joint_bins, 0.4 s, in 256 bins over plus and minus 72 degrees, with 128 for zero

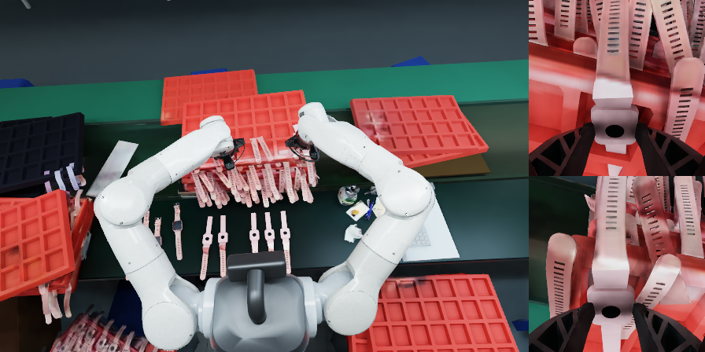R joints -134 56 136 -86 -21 -52 39, 551 -191 293, 40 -2 -92, -19 98 -10, 33. L joints 141 68 -141 -83 -8 -20 -58, 550 89 265, 40 0 -92, -26 96 -11, 33. Camera -105 -18 1165, 52 -2 -86, -7 -100 -2

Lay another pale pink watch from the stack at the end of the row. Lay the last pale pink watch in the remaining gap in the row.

130 128 128 128 129 126 129 74 126 128 127 128 127 127 126 73
